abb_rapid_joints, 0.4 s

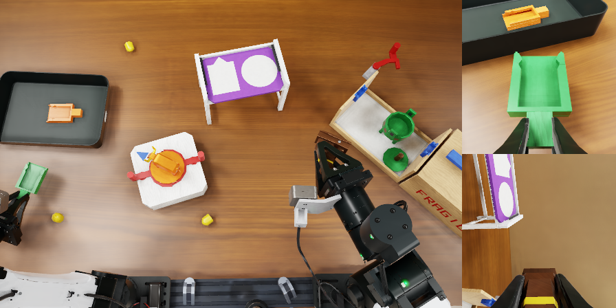R joints 28 22 18 -4 7 -84, 241 -143 242, 92 36 -16, 18 -3 98, 24. L joints 79 112 54 -43 60 106, 202 481 58, 83 -28 -48, -34 -94 -5, 18. Camera 29 22 903, 30 0 -95, -1 -100 0
T_ROB_R: MoveAbsJ [27.9,22.4,17.6,-3.8,7.3,-84.3], vmax, fine, tool0;
T_ROB_R: g_MoveTo 24.3;
T_ROB_L: MoveAbsJ [79.3,111.9,54.0,-43.4,60.1,105.9], vmax, fine, tool0;
T_ROB_L: g_MoveTo 17.7;

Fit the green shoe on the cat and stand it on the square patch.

T_ROB_R: MoveAbsJ [27.8,22.9,17.4,-3.8,8.4,-84.8], vmax, fine, tool0;
T_ROB_R: g_MoveTo 7.1;
T_ROB_L: MoveAbsJ [72.0,105.0,46.3,-42.7,69.0,111.2], vmax, fine, tool0;
T_ROB_L: g_MoveTo 3.0;
